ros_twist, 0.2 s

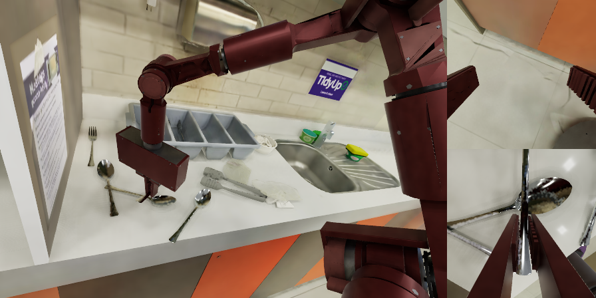R 531 -294 62, 3 -14 -99, -94 -33 2, 8. L 483 391 -438, 53 -1 -85, -3 -100 0, 92. Base. Head -49 40. Camera 206 -34 491, 45 -73 -51, -70 -65 30

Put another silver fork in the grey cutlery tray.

right_twist: {linear: {x: 0.038, y: -0.196, z: 0.155}, angular: {x: 0.05, y: 0.00, z: 0.39}}
right_gripper: {position: 0.000}
left_twist: {linear: {x: 0.000, y: 0.000, z: 0.000}, angular: {x: 0.00, y: 0.00, z: 0.00}}
left_gripper: {position: 0.092}
cmd_vel: {linear: {x: 0.000, y: 0.000}, angular: {z: 0.00}}
head: {pan: 0.00, tilt: 0.00}
